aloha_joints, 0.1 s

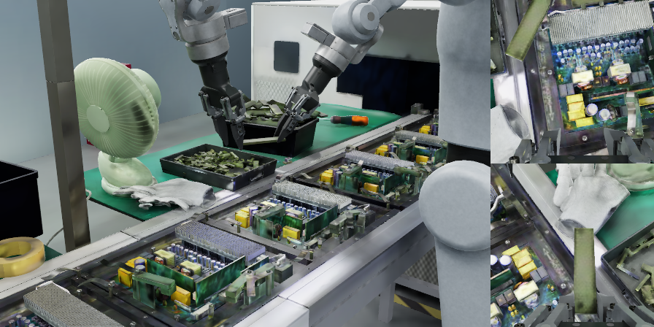R joints -140 -58 80 117 106 -21 21, 438 16 137, 35 45 -82, 83 -55 5, 22. L joints 114 56 -47 -102 -64 5 43, 423 183 161, -5 -29 -96, -99 17 0, 43. Camera -253 948 449, 61 -73 -31, -76 -64 0
[1.989, 0.986, -0.817, -1.784, -1.119, 0.080, 0.756, 0.42, -2.445, -1.010, 1.402, 2.034, 1.853, -0.360, 0.362, 0.21]

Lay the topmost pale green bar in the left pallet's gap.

[1.989, 0.986, -0.817, -1.784, -1.119, 0.080, 0.756, 0.43, -2.457, -1.065, 1.408, 1.987, 1.799, -0.373, 0.268, 0.00]
